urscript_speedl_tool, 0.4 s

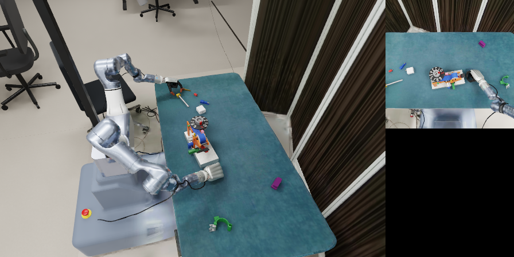R 80 1124 705, -32 53 78, 93 1 37, 0, tips -16 102 95, -37 108 127, -34 77 77, -48 82 64, -65 80 58. L -123 1109 1342, 44 66 -61, 81 0 58, 52, tips -4 92 125, 11 132 148, 13 82 71, 32 78 72, 49 80 66. Camera 1142, -1 75 67, 100 1 0

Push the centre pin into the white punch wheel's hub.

speedl(in_tool([0.000, 0.000, 0.000, 0.00, 0.00, 0.00]), a=5) # right
rq_move(255) # right
set_thumb([0.000, 0.000, 0.000]) # right
set_index([0.000, 0.000, 0.000]) # right
set_middle([0.000, 0.000, 0.000]) # right
set_ring([0.000, 0.000, 0.000]) # right
set_little([0.000, 0.000, 0.000]) # right
speedl(in_tool([0.014, 0.000, 0.026, 0.00, 0.00, 0.00]), a=5) # left
rq_move(135) # left
set_thumb([0.000, 0.000, 0.000]) # left
set_index([0.000, 0.000, 0.000]) # left
set_middle([0.000, 0.000, 0.000]) # left
set_ring([0.000, 0.000, 0.000]) # left
set_little([0.000, 0.000, 0.000]) # left
